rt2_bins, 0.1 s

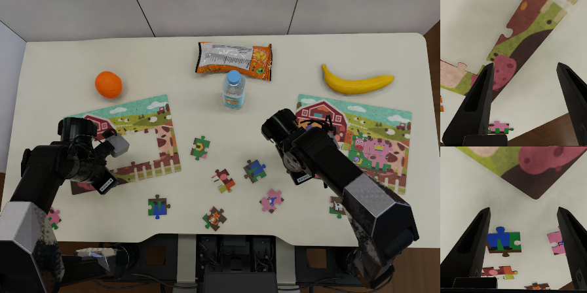R 254 -137 46, 1 0 -100, -90 -43 0, 62. L 223 329 66, 0 0 -100, -69 -72 1, 59. Camera 147 -2 849, 19 5 -98, 1 -100 -5

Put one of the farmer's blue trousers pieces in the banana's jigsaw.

0 127 138 127 129 128 132 92 128 128 128 128 128 128 102
